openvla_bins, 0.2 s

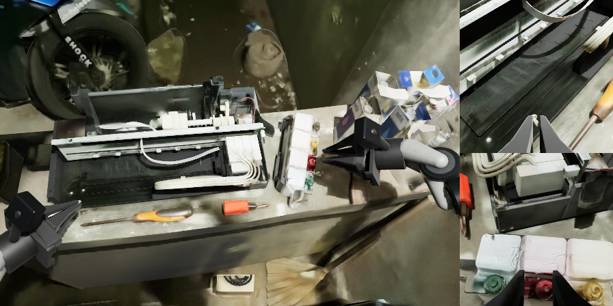R 193 6 675, -84 4 54, 19 -92 35, 17. L -277 97 612, 52 -46 72, 76 63 -15, 4. Camera 713, 7 -46 -88

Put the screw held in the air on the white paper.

137 131 142 115 138 131 52 110 136 137 136 111 124 2
